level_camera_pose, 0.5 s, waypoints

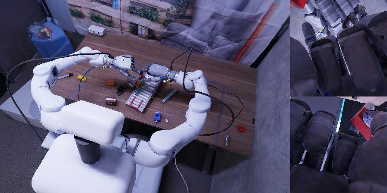R -17 997 740, -65 75 12, 49 53 -69, 11, tips -45 -154 235, -43 -172 236, -19 -135 144, 4 -133 146, 21 -137 140. L -45 965 718, 63 78 2, 77 -63 8, 32, tips -82 145 216, -81 186 217, -35 142 113, -14 142 110, 7 145 107. Camera 1221, 0 86 51, 100 0 0
R496749435435575512549553431011t500500500i500500500m500500500r500500500l500500500 L489741429563578502577437508032t500500500i500500500m500500500r500500500l500500500

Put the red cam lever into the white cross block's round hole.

R496749435435575512549553431000 L481738429553581524580443518042t499497500i498504501
